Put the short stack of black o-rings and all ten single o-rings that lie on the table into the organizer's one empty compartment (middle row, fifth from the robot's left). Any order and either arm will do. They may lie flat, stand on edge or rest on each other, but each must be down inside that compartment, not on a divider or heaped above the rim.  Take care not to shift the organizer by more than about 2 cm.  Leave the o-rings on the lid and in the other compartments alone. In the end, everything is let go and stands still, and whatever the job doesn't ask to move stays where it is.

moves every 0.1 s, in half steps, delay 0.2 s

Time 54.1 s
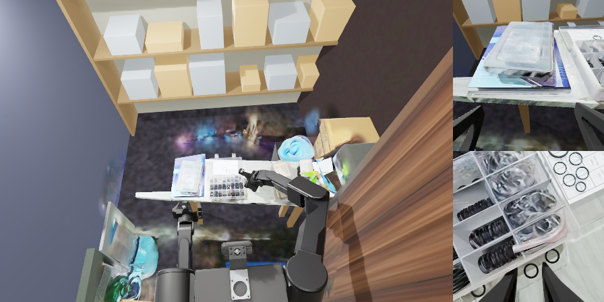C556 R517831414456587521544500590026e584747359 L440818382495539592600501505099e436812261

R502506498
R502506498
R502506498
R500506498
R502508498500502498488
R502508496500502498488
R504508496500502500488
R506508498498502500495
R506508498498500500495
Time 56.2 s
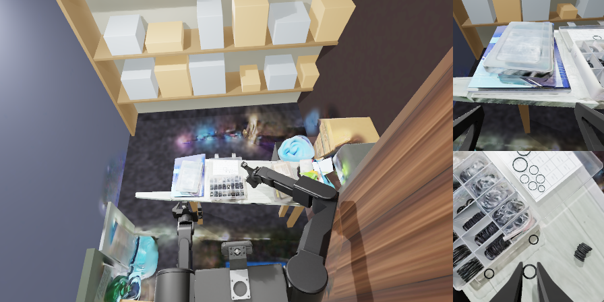C556 R519817416470589535570496571015e589744358 L440818382495539592600501505099e436812261

R384496472497528508500
R397496483500530506500
R426504493502526504500
R450520495500520504500
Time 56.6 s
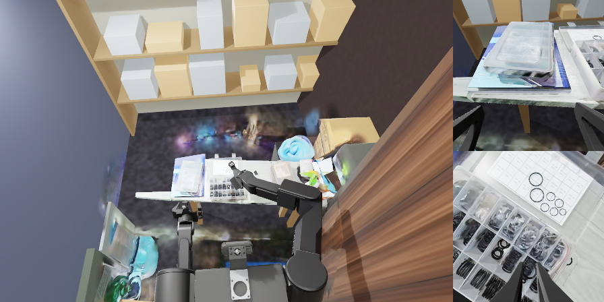C556 R498817413476588541585498553015e576751361 L440818382495539592600501505099e436812261

R490526503500520500500
R505518508500518500500
R502500506500510502500
R498494504
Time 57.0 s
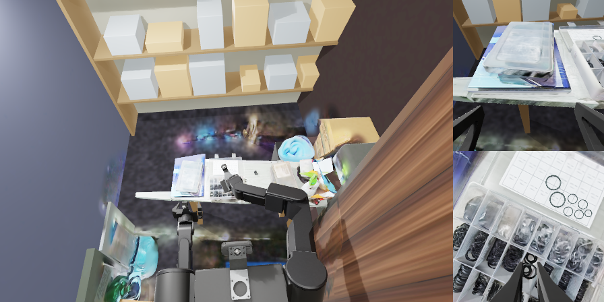C556 R492822412481588544591499542015e566756361 L440818382495539592600501505099e436812261

R498492504
R498494504
R498494504
R498494504
R498494502
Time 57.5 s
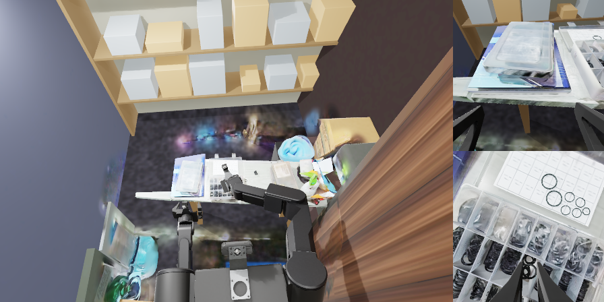C556 R492822412482588544592499540015e566757361 L440818382495539592600501505099e436812261

R498496502
R498496502
R500496502
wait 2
R500498502500500500517
R500500500500500500517
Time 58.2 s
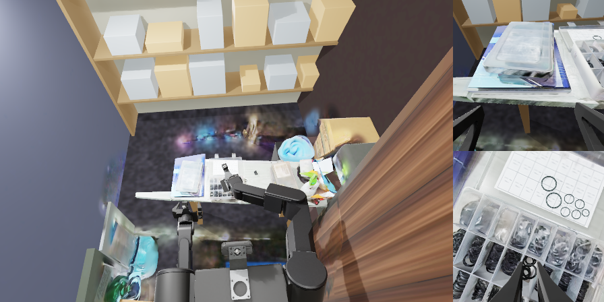C556 R492821412481588544592499540015e566757361 L440818382495539592600501505099e436812261

R510480505500484498511
R520460505498468498500
R562458526502456494500
R599476541503452492500
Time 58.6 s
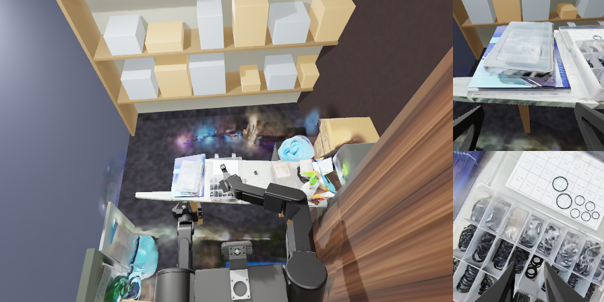C556 R488818410474588539585501553030e569754361 L440818382495539592600501505099e436812261

R618500540499454490500
R617508542497456490500
R613506548499456490500
R615508552501456490500
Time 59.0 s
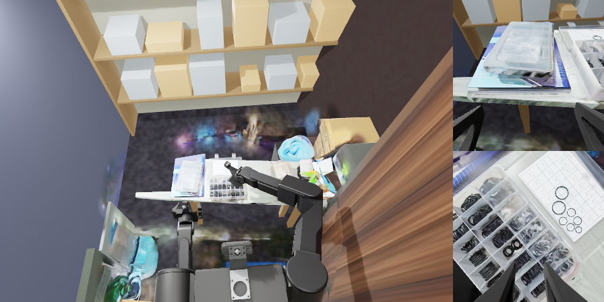C556 R502815413462589524555501584030e579744362 L440818382495539592600501505099e436812261

R591540548501460488500
R565570542501462488500e433512518
R526574526499468490500e406522520
R491560509494476496500
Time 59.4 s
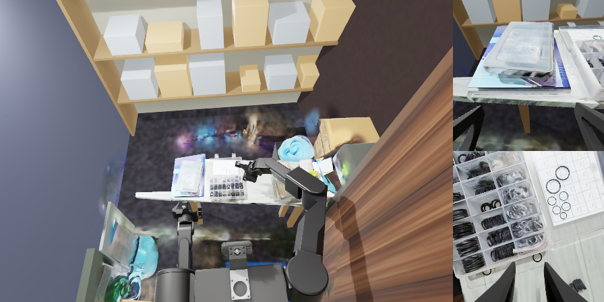C556 R518821420460591510520498598030e578739363 L440818382495539592600501505099e436812261

R502544502499486492500
R500500500500500500500
R500500500500500500500
R515502489
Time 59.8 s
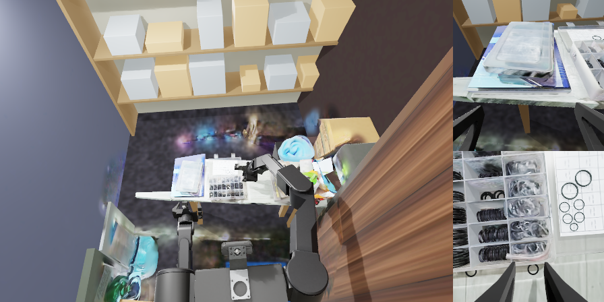C556 R511822421455589504506498600031e569740365 L440818382495539592600501505099e436812261

R519502491
R516502495
R514502497
R514502497
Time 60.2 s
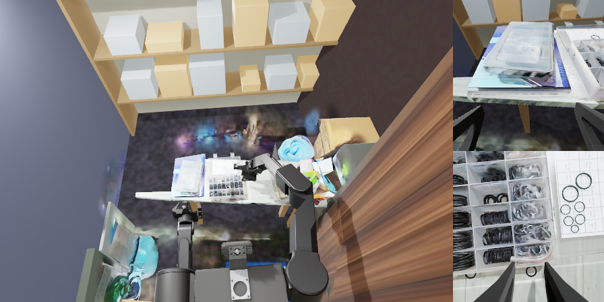C556 R512822420456590504506499600031e568740366 L440818382495539592600501505099e436812261

R514502499
R516502499
R512504499
R506502498
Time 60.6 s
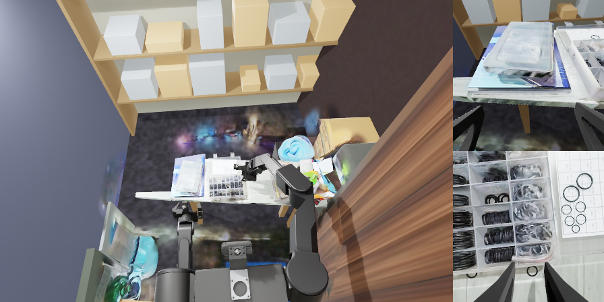C556 R513822420456590504506499600031e569740366 L440818382495539592600501505099e436812261

hold
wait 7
R512496505500500498500
R524490508498502496500
R531500512498504494500
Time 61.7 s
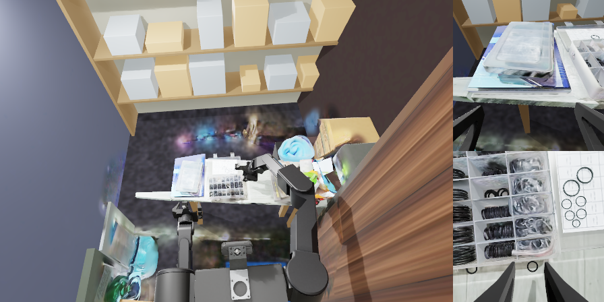C556 R514822419456590503506499600031e570740365 L440818382495539592600501505099e436812261

R533512516501504492500
R517526515501504490500
R495534510501502490500
R476534500
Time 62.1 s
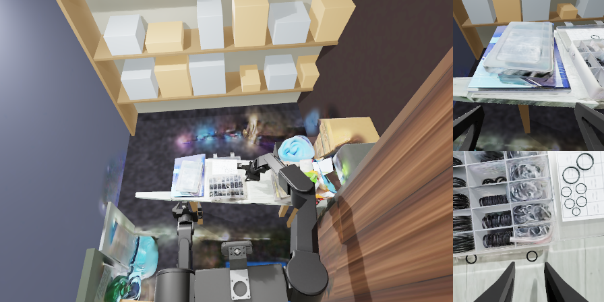C556 R520824421459591504509500600031e569741365 L440818382495539592600501505099e436812261

R466530494
R480520499
R492514503
R494508502
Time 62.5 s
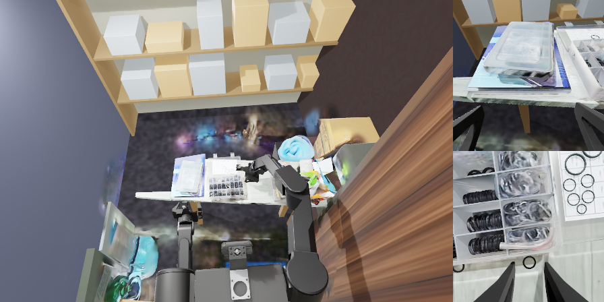C556 R517829421460592503510501600031e564743366 L440818382495539592600501505099e436812261

R490506497
R488504497
R486504497
R488504497
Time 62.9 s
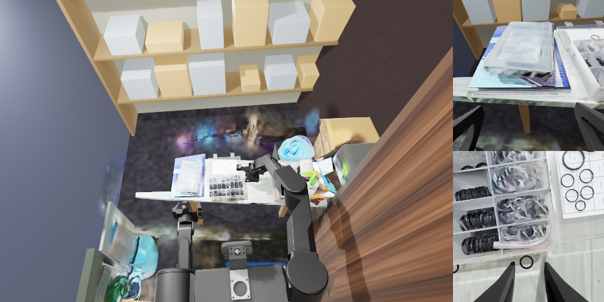C556 R517829421460592504510501599031e563743366 L440818382495539592600501505099e436812261

R488504497
R490502497
R496502500
hold
hold
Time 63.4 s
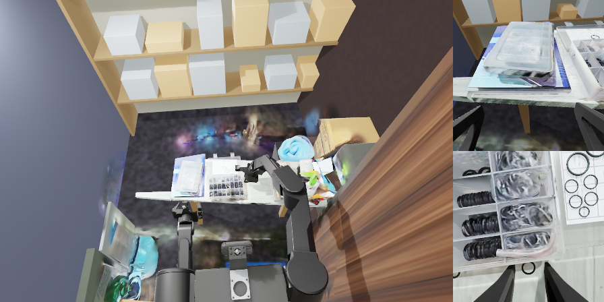C556 R516830421461592503509500600031e562743366 L440818382495539592600501505099e436812261

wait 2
R498502498
R496504498
R496510496
R498514494
R500512496
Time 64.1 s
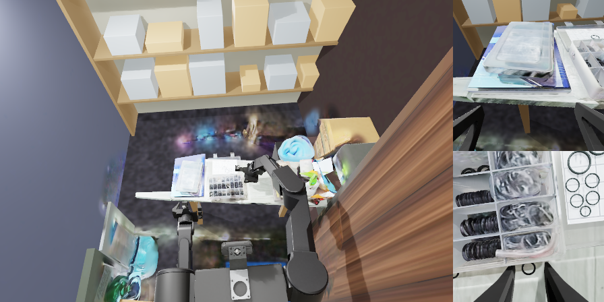C556 R516831421461592503509500600031e562743366 L440818382495539592600501505099e436812261

R504504500
R502504500
R502504500
R502504500
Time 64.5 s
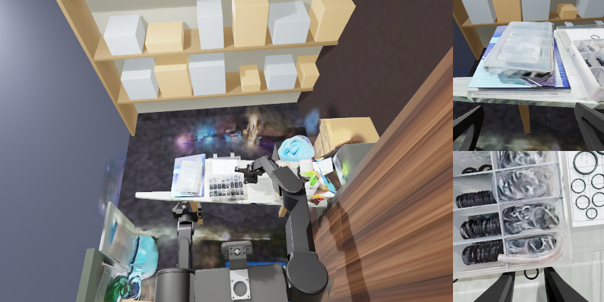C556 R515831420461592503508501600031e561744366 L440818382495539592600501505099e436812261

R502504500
R502504500
R502504500
R502506498500500498484
R504508498500502498484
R502506496500500500486
R502506496500500500495
R520498499500500500495
